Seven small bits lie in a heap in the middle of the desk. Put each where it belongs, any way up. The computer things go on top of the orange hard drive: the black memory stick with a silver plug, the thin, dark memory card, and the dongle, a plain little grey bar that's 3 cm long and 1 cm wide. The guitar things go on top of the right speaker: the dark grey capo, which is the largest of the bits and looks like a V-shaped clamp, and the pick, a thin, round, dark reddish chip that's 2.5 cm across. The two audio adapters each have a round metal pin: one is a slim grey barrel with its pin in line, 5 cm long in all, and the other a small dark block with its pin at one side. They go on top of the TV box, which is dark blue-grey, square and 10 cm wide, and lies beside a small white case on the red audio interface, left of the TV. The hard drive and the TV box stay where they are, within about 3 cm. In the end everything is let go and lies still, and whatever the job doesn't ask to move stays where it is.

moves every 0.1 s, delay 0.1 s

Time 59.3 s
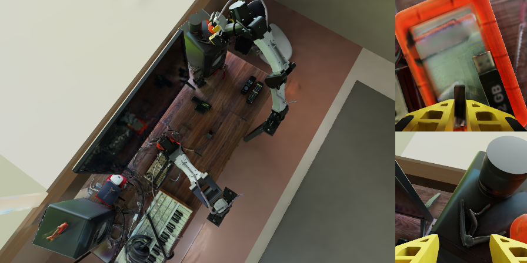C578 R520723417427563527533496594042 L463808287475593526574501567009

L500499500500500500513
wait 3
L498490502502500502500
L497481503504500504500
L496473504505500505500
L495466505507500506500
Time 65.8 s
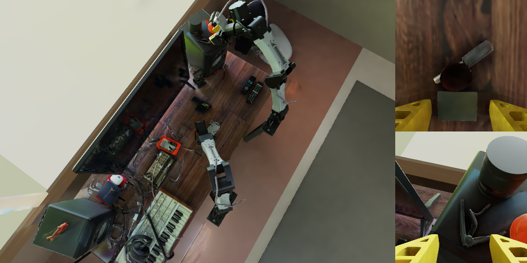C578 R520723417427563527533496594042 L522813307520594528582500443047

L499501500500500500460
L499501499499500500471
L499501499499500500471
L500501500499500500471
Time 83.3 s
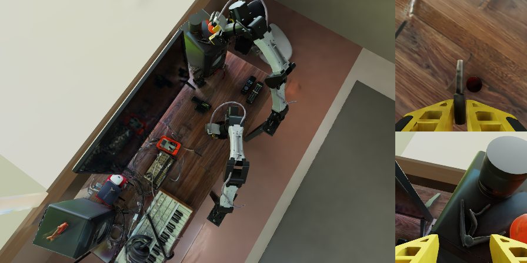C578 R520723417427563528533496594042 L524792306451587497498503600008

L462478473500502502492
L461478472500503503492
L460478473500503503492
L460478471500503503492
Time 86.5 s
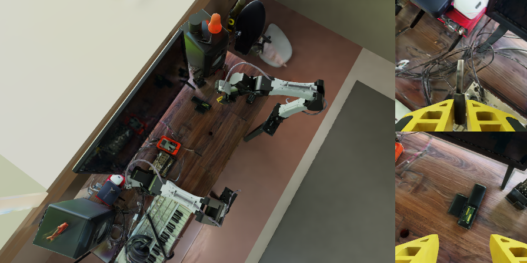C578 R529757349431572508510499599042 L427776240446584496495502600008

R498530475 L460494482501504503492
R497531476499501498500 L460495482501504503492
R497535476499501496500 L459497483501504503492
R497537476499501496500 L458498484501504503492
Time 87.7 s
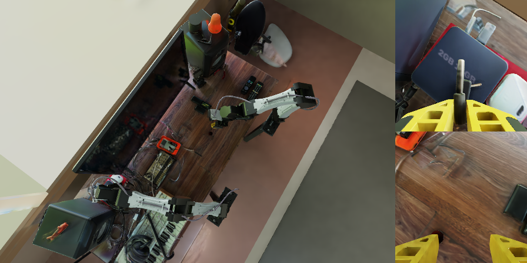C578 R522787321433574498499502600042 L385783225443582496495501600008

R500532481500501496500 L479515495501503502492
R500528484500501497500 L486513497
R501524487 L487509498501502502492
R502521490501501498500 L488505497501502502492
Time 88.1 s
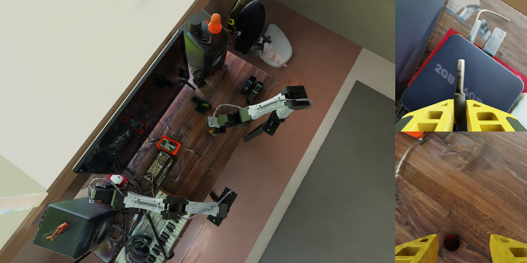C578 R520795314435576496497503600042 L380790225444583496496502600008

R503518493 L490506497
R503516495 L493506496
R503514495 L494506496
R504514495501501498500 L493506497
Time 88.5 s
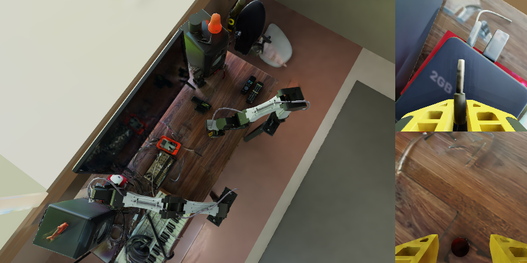C578 R519798312435576495496503600042 L379793225444583497496502600008

R504514495 L494506497
R503513495 L494508497
R504512496 L496507496
R504510498 L497508496
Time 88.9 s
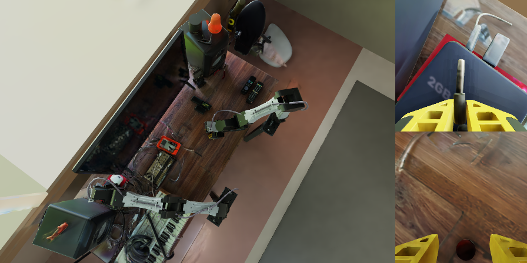C578 R519800310435576495495503600042 L377794225442582497496501600008

R504507500 L498507496
R504507500 L499507496
R504507500 L499506496
R504507500 L499504496
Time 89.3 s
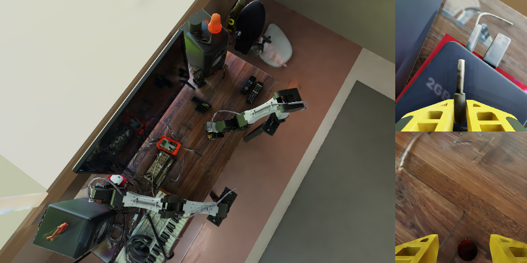C578 R519801310435576495496503600042 L377794225442581497496501600008

R504506501 L500505496
R503504502 L501505498
L501505500
L501504501
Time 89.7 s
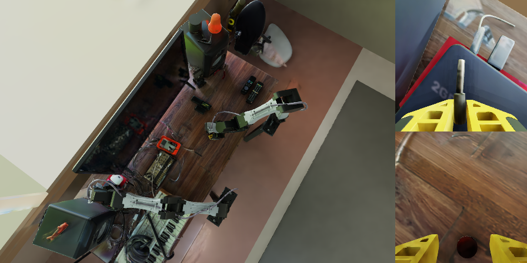C578 R520802310436577497497502600042 L377795224442582498497501600008

hold
hold
hold
R501508499500499497500 L500500501500500500517
R502517500501499495500 L500500501500500500517
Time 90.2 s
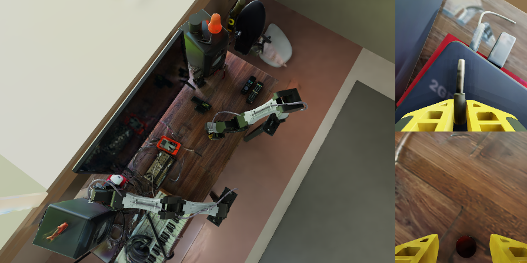C578 R520803310436577497497502600042 L377796224443582498498501600011

R504523500502499493500 L500499501500500500513
R505523500502499493500
R503516500501499495500 L499490501500500502500
R502512500501499496500 L498480501500500503500
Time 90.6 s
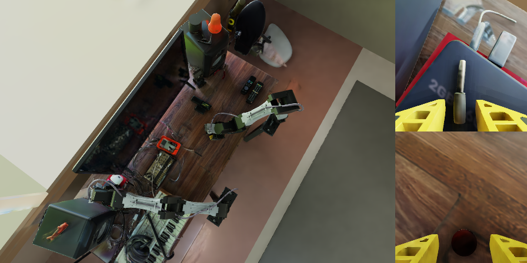C578 R522810311442582498497500600042 L377796224443582498498501600024

R501508500 L498472501500500505500
R500506499 L496464501501500507500
R500503499 L496459501501500508500
L496452501501500509500
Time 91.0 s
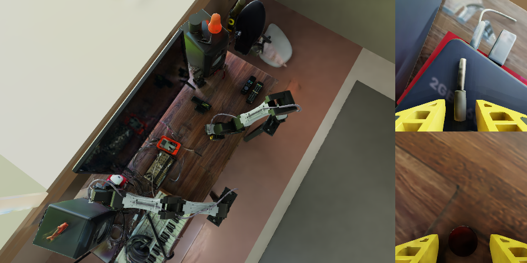C578 R523813311444583499497499600042 L377796224443582498498501600024

L505440501501500509500
L513428501501500509500
L515427501501500509500
L509439501501500509500
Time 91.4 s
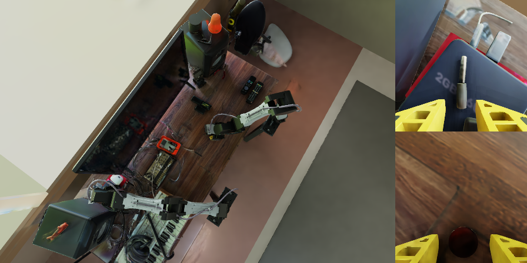C578 R523813311444583499497499600042 L379789223442581498498501600024

L505461501501499506500
R500501500500500499460 L504478501500499503500
R500501500500500499460 L504483501
R500501500500500499479 L503483501
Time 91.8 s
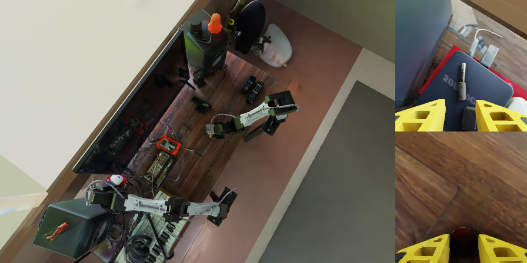C578 R523813311444583499497500600023 L380781223438579499498500600024

R500501500500500499479 L503482501
R500501500500500499479 L503482501
R498492499499500501490 L502482501500500503500
R495482498499500504490 L501483501500500503500
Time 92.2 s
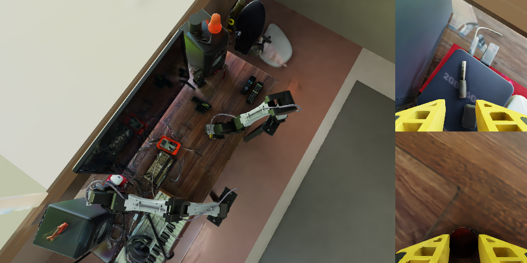C578 R523813311444583499497500600023 L380780223439579499498500600024

R493475498498500506490 L500490501
R491467497497500508490 L500498501
R488461497497500511490 L500503501
R487456496496500512490 L500503500
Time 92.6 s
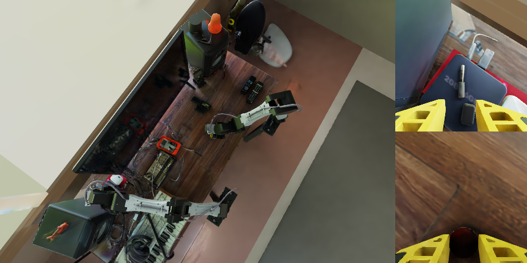C578 R523812311444583499497500600023 L381776224437577499498499600024

R498459498498500508490 L500503499
R507463499499500503490 L500503499
R510465499499500502490 L500503499
R505468498499500503490 L500503499
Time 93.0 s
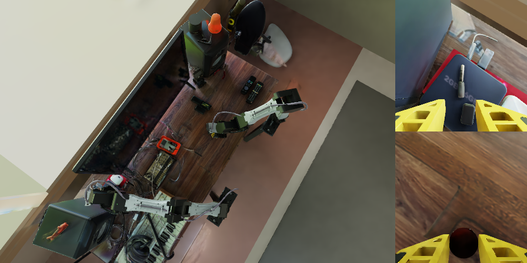C578 R526805311444583499497500600023 L381776224437577499498500600024

R502470498499500504490 L500502499
R501472498499501504490
R499471497498501505490
R497471497498501506490
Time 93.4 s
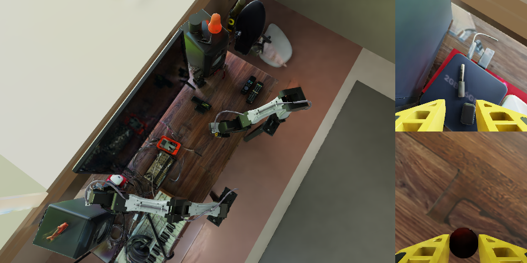C578 R531803311449586499495498600023 L381776224437577499498500600024

R496471498498502506490
R496471498498502506490
R496471498498502506490
R492471498498502507490
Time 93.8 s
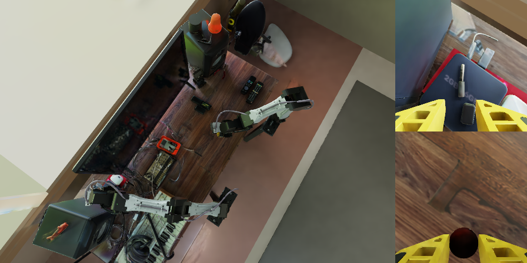C578 R533802311451587500495498600023 L381776224437577499498500600024

R490473498498502508490
R488474498498502508490
R489475498498502508490
R489475498498502508490
R489476498498502508490
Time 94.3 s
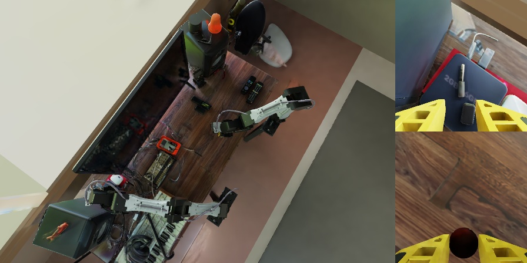C578 R534801311451587499495498600023 L381776224437577499498500600024

R490479498498501507490
R494488500499501504490
R498496500
hold
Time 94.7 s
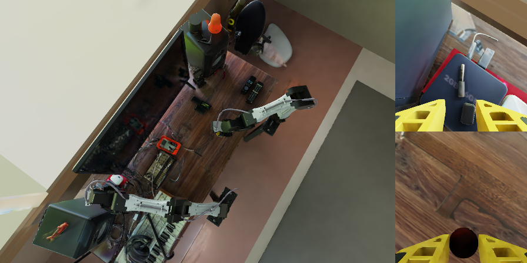C578 R531795311446584499497500600023 L381776224437577499498500600024

hold
hold
R502491510500502500490
R505483521500505500490
R507471534500508500490
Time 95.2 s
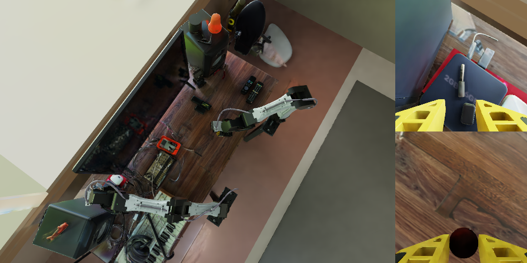C578 R532794312446584499498499600023 L381776224437577499498500600024

R507464544500510500490
R507462547500510500490
R508462547500510500490
R509464546500509500490
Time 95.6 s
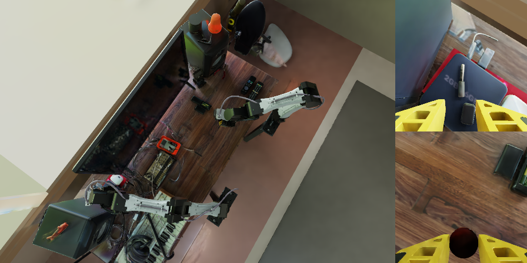C578 R535782326447584507511499599023 L381776224437577499498500600024

R509464545500508499490
R509464544500507499490
R509464543499507500490
R509465543499507501490
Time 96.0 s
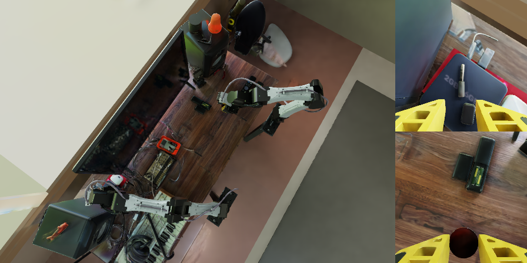C578 R539769343449585516526497597023 L381776224437577499498500600024

R509465543499507501490
R510465543500506500490
R510465543500506500490
R508467543500506500490
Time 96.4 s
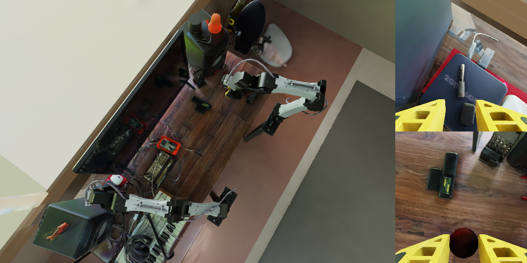C578 R543755359450583523539497592023 L381776224437577499498500600024

R507471544499506499490
R506474544498506498490
R506474545498506499490
R503475546499506500490
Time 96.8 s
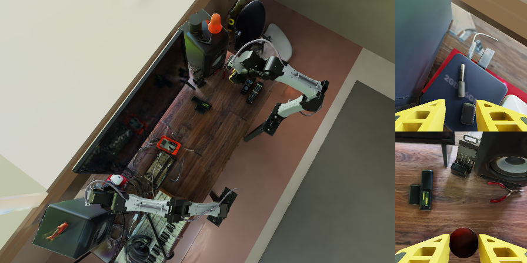C578 R547739376452582532552497585023 L381776224437577499498500600024

R501477548499506501490
R496485546499505501490
R492492543499504500490
R491498536498502499490
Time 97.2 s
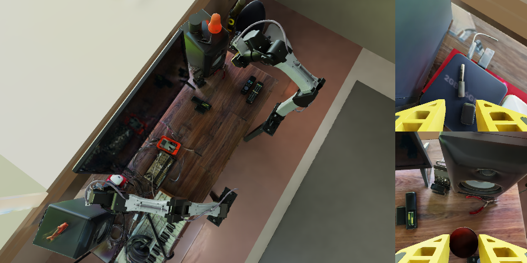C578 R548729393453579539561497579023 L381776224437577499498500600024

R487502537498502500490
R484505539499502501490
R483508538499502501490
R479511538499501501490
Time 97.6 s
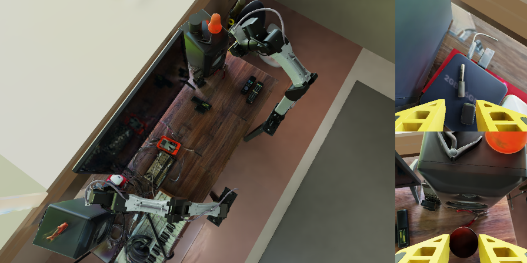C578 R545726403453577543565497576023 L381776224437577499498500600024

R476512540500501502490
R476513538500501502490
R476518538499501501490
R476521539498501501490
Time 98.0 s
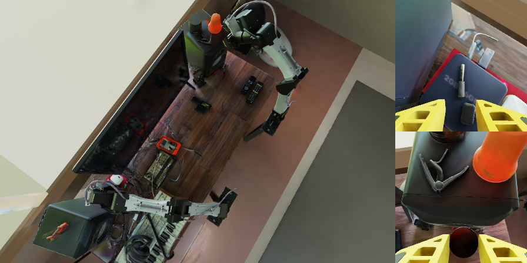C578 R538726415452574547568497573023 L381776224437577499498500600024

R478522537498501501490
R483530529496501499490
R488533520495500497490
R490532515494500497490
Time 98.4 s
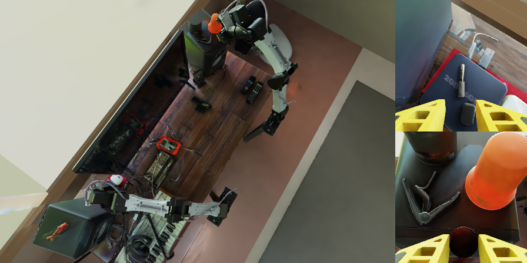C578 R532732424453574548570498572023 L381776224437577499498500600024

R492528513495500498490
R494525511495500498490
R496524509495500498490
R496527509495500497490
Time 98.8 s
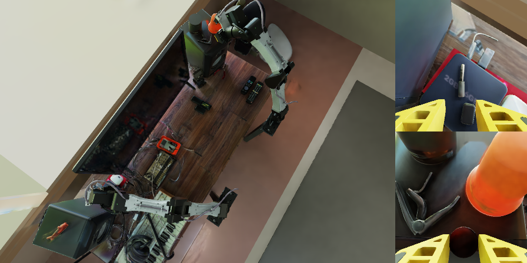C578 R530734426454575547570498572023 L381776224437577499498500600024

R496528509494500497490
R496530509494500497490
R496531509494500496490
R497530508494500496490
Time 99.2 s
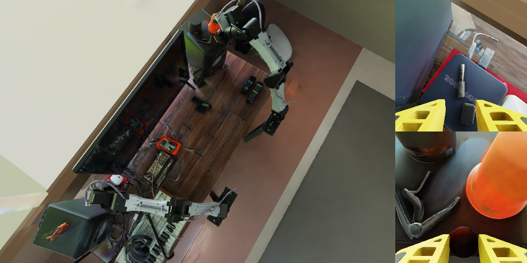C578 R529736427455576547570498571023 L381776224437577499498500600024

R498528508494500497490
R498526507494500497490
R499523506495500497490
R499523506495500497490
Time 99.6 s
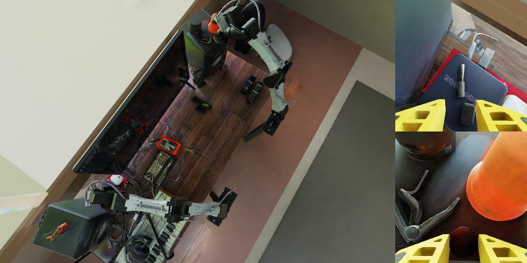C578 R529738427455577546570498571023 L381776224437577499498500600024

R499522506495500498490
R499521506495500498490
R499520505495499498490
R499515503496499498490
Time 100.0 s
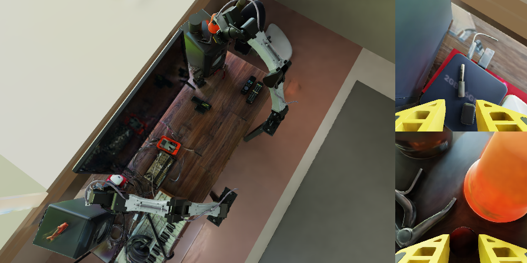C578 R529741428456578545570498571023 L381776224437577499498500600024

R499508500
R500501498
R500500498
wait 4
R500500499500500500517
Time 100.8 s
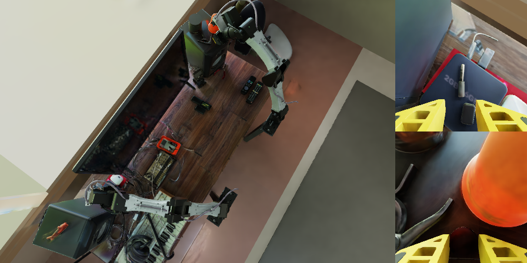C578 R529743429457580543570500571023 L381776224437577499498500600024

R500500499500500500517
R500500499500500500514
hold
R502500502
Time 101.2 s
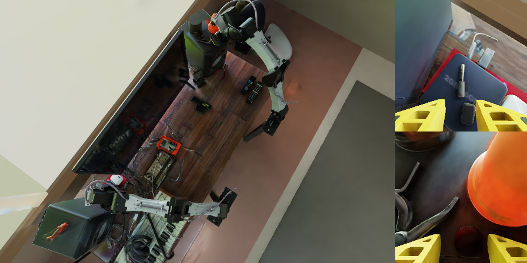C578 R528743428456580541569501572038 L381776224437577499498500600024

R502500502
R503491499503501501500
R505482497504501502500
R508475495505501503500
R509467493506501504500
R511460491507500506500
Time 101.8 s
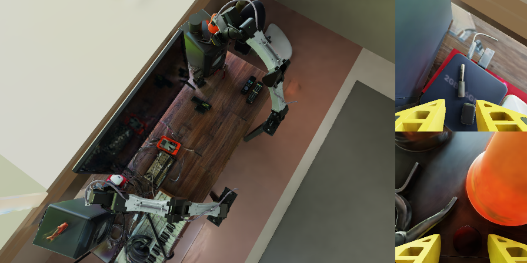C578 R529743428456579542569501572038 L381776224437577499498500600024

R511456490508500507500
R516449484507500506500
R521445480505500504500
R523440478505500504512
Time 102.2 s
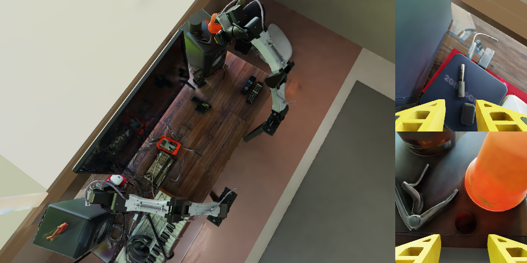C578 R533735424455578543570500572038 L381776224437577499498500600024

R519441482509500509512
R510468490506500505506
R505485495503500502500
R503487497503500503500
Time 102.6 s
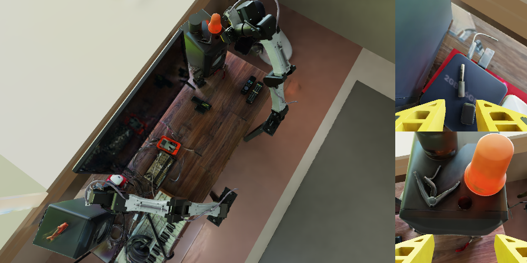C578 R538722419452574546570500572049 L381776224437577499498500600024

R503486497503500503500
R503486497503500503500
R503486497503500503500
R502488497503500502500
R502490498
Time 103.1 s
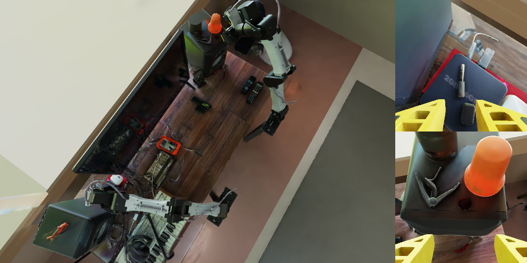C578 R538720419451573547570500572050 L381776224437577499498500600024

R502492498
R502494498
R502494498
R501495498
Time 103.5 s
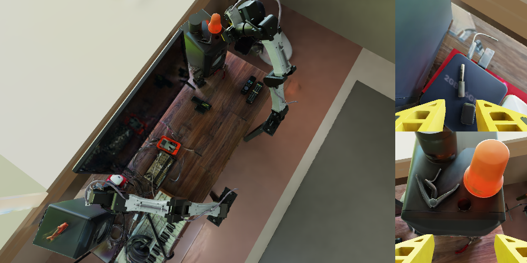C578 R539719419451573548570500572050 L381776224437577499498500600024

R500497499
hold
hold
hold
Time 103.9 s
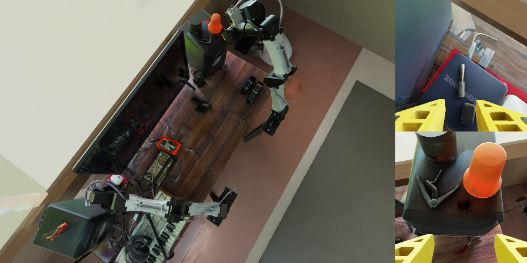C578 R539718418450572549570500572050 L381776224437577499498500600024

hold
hold
hold
hold
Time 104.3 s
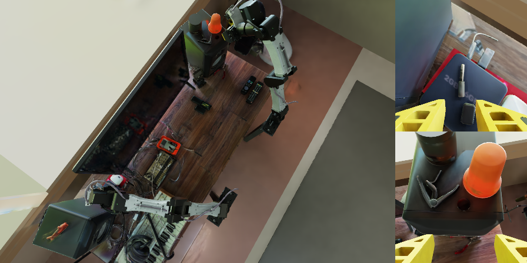C578 R539718418450572549570499572050 L381776224437577499498500600024

hold
hold
hold
hold
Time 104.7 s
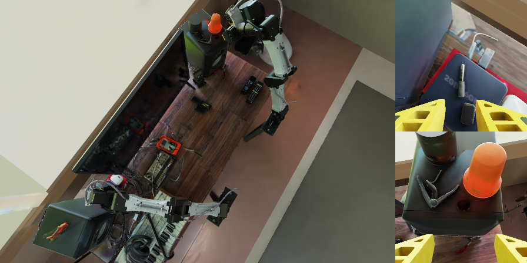C578 R539718418450572549570499572050 L381776224437577499498500600024

hold
hold
hold
hold
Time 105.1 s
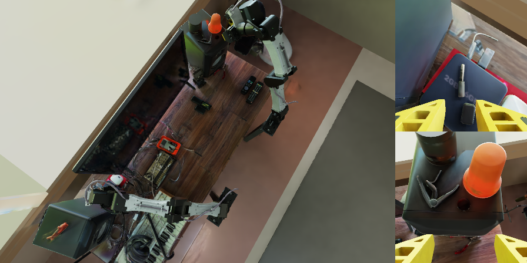C578 R539718418450572549570499572050 L381776224437577499498500600024

done
